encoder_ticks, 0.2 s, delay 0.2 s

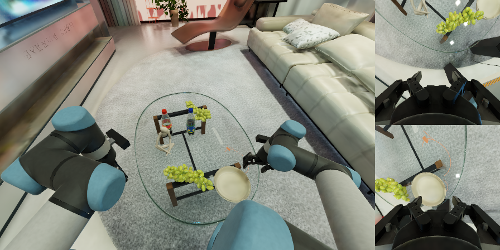R joints -219 -97 126 -109 -81 -28, 379 -336 154, -3 23 -97, -22 -95 -22, 85. L joints -203 -116 115 -88 -91 18, 329 248 314, -3 -1 -100, -66 -75 3, 85. Camera 65 -13 850, 67 -3 -74, -7 -100 -3
-448,944,3479,812,1128,1732,85,-267,734,3361,1043,1013,2250,85

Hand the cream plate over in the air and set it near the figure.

-526,1029,3531,724,1172,1519,85,-267,734,3361,1043,1013,2250,85
